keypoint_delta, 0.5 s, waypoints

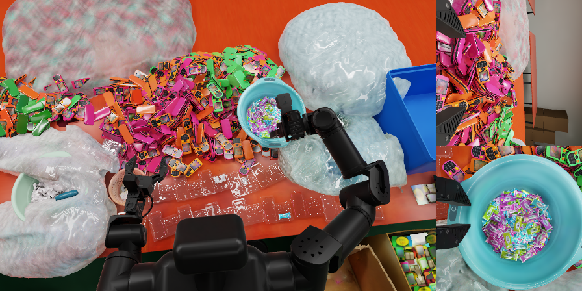R 240 1053 513, -7 95 30, 98 0 22, 33. L -301 1048 422, 5 26 96, 100 1 -5, 108. Camera 1261, -2 92 40, 100 2 0

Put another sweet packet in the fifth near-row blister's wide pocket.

R474568577523498524532500478
